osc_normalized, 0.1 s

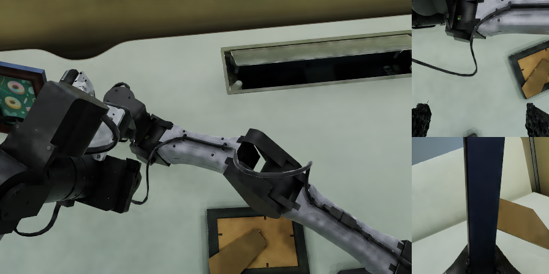R 404 323 120, 30 95 3, 91 -28 -32, 13. L 181 159 291, 33 -27 -91, -44 -89 10, 77. Camera -44 51 855, 43 -5 -90, -12 -99 0

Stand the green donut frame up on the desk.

[0.001, -0.002, -0.017, 0.000, 0.000, 0.000, 1.00, 0.000, 0.000, 0.000, 0.000, 0.000, 0.000, -0.61]
